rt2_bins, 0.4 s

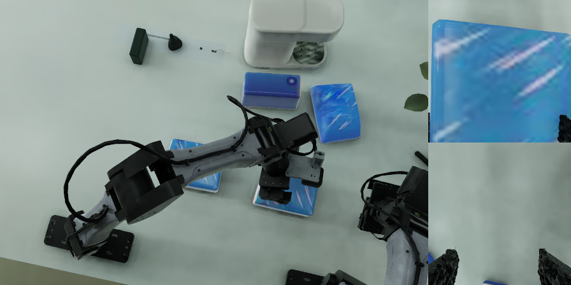R 218 -325 68, 26 4 -96, -96 3 -26, 63. L 221 -136 52, -24 -42 -87, -97 2 26, 90. Camera 57 -2 1072, 21 5 -98, 22 -98 0

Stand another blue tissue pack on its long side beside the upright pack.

0 128 128 128 128 128 128 86 121 128 131 127 111 129 29
